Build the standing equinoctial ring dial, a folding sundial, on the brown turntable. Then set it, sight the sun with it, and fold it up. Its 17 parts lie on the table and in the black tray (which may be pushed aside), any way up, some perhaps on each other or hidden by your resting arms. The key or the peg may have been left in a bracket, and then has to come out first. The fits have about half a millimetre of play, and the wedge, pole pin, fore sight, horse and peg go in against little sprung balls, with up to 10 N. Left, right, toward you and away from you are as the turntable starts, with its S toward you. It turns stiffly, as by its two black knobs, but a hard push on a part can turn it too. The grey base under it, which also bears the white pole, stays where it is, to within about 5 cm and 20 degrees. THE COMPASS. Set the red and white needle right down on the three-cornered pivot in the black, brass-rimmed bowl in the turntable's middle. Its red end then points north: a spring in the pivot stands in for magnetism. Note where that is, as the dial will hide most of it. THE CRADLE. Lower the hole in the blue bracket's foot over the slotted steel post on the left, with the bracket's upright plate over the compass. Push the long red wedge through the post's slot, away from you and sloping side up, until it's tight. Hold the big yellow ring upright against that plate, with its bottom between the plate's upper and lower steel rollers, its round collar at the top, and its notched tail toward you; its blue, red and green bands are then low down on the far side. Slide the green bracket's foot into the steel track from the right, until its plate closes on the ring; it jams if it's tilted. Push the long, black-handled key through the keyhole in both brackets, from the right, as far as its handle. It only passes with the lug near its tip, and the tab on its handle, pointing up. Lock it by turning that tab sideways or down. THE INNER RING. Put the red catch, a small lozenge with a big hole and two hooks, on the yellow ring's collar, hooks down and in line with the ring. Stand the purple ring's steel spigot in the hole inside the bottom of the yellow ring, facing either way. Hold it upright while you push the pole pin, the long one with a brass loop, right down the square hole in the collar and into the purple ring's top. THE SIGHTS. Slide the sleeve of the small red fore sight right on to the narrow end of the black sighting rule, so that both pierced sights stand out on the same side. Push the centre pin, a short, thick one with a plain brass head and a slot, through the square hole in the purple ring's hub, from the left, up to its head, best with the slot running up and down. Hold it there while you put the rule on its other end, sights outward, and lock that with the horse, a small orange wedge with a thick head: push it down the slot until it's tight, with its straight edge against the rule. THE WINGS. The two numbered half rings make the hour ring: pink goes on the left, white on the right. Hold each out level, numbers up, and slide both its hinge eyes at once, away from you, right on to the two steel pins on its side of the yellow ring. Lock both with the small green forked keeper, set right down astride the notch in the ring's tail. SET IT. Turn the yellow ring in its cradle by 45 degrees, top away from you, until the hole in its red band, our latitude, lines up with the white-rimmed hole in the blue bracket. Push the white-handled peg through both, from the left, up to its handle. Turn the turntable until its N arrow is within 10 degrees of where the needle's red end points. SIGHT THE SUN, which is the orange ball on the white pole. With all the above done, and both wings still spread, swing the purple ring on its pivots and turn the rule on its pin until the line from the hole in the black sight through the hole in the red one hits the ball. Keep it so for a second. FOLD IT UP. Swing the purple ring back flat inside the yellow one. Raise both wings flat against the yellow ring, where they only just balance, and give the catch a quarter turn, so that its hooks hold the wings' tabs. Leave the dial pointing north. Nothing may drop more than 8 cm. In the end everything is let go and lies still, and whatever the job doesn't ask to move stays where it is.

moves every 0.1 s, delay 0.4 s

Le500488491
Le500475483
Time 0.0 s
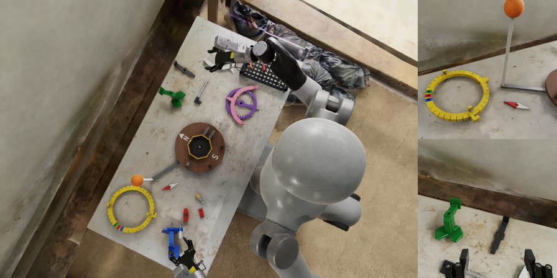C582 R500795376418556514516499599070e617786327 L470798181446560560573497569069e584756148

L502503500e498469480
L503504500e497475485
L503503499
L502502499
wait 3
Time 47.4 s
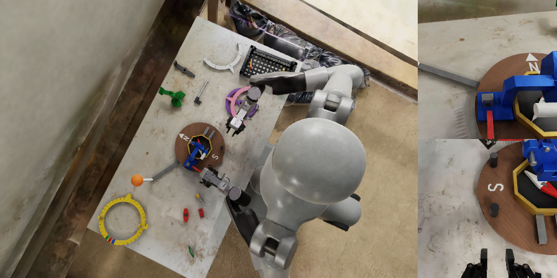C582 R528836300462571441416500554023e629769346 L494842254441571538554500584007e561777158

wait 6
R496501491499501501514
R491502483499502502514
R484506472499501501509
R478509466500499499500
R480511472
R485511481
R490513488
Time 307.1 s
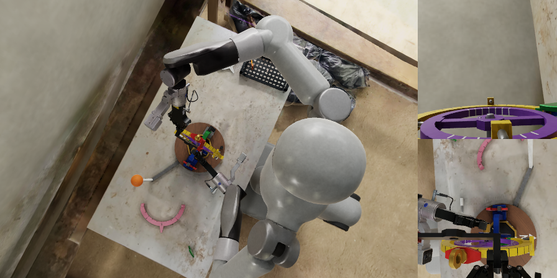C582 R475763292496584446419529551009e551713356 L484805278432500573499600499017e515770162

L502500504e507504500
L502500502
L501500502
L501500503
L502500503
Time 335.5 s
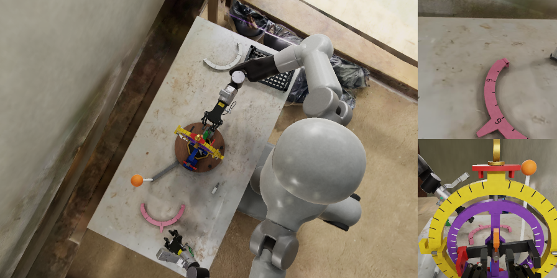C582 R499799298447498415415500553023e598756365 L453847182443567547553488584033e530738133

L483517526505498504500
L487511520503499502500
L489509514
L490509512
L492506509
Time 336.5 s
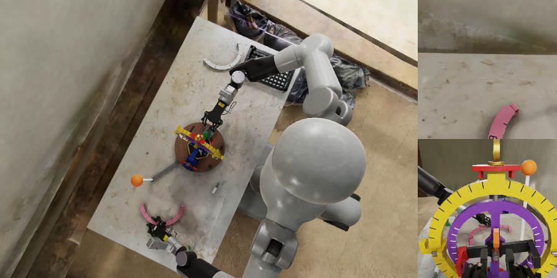C582 R499799298447498415415500553023e598756365 L431853197430550551553488584033e531764146

L501501502500500500481
L501501502500500500481
L501501502
L501501502
L501501502
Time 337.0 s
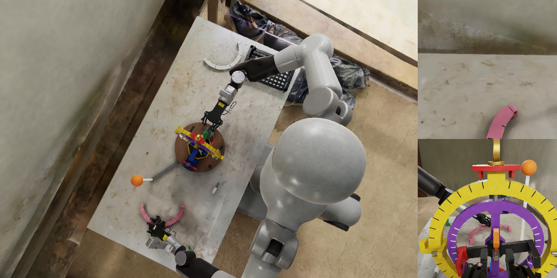C582 R499799298447498415415500553023e598756365 L431853197430550551553488584019e531765147

L501501502
L501501502
L501501502
L501501502
L501501502
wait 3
R504497500504499500500 L501493500
R508494501508498500500 L501484500
R512489505514496499500 L499475499
R515487508520494499500 L497470498
R514486507524494500500 L500466501499503501490
R511486504526494500500 L502463504498505501490
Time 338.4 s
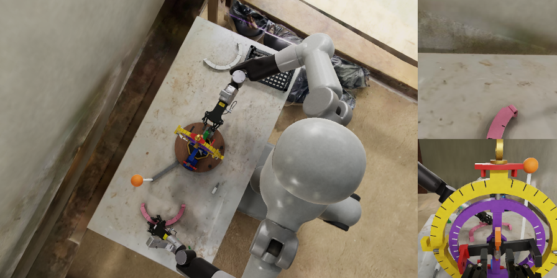C582 R500799298448501415415498552023e599754366 L431852198430550551553487584019e531763146

R508485499526494501500 L510458516496512503490
R505485496526495503500 L517455527494518505490
R505485493523496503500 L523460536493520505490e491464489
R505485492519497502500 L526466541493521505490e491470494
R504488493513498502500 L527471545494519505490
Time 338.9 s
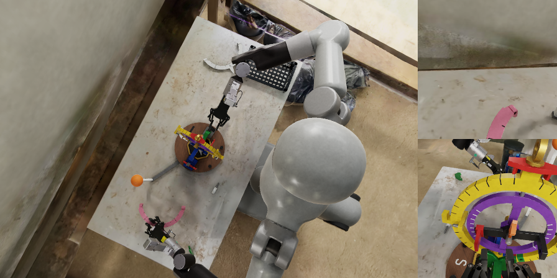C582 R507795300458538418409483539023e606740372 L433836200433551554558490581019e530751138

R504490494509498502500 L526473547494517504490
R504494497506498501500 L526476550495514503490
R503494498504499500500 L524477552495511503490
R501497500 L523478554497506501490
R500498499 L522477556499503500490
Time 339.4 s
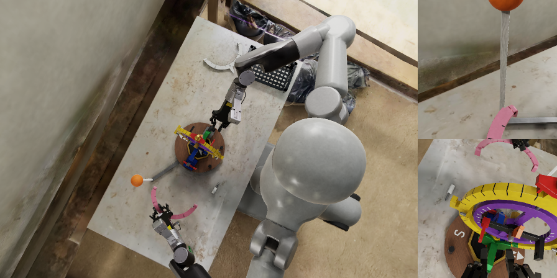C582 R510790298460563433408470526023e608734373 L446819220450554568582504557019e525736134

L521477557500501500490e506547516
L520476557501498499490e504553524
L518477551502498499490
L517478545502500500490
L511482532
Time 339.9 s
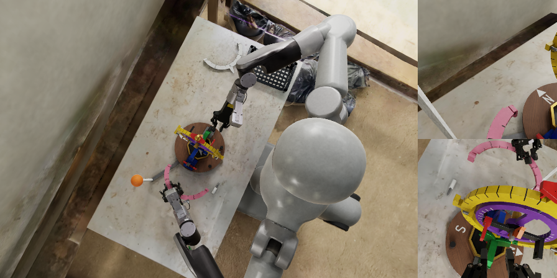C582 R511789297461566436408468524023e608733373 L458811245459560568589510545019e524743137

L508485523
L504490513500501500490
L503493508
L501495504
L501497502
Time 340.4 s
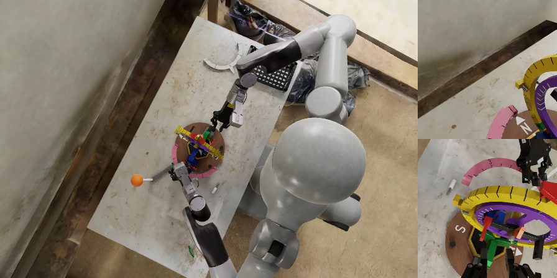C582 R511789297461566436408468523023e608733373 L467803265458561568588508547019e524762148

L500498501
L500498501
L499498500
L499498500
L499498500
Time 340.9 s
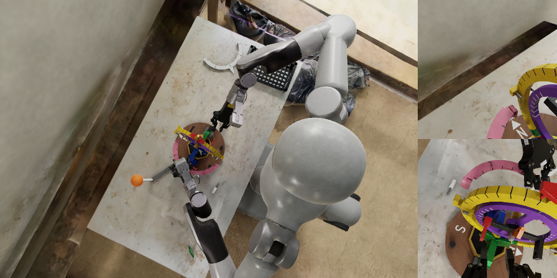C582 R511789297461566436408468523023e608733373 L468801268459561568588508546019e523765151

L499498500
L499498500
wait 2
L501499503
L503501505
L504502506
L504502505500501501490
L503502504
L502502502
L502502503
L502502503
L503503504
